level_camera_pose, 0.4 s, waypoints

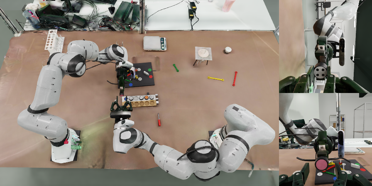R -119 1118 534, -2 1 100, 100 1 2, 56. L -121 1115 571, 3 0 -100, 0 -100 0, 29. Camera 1286, 0 89 45, 100 0 0
R470779384498501600600501502056 L470779393503500400500400500029

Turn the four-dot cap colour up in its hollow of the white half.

R470779386497500600600500503056 L470779393503501400500400499000
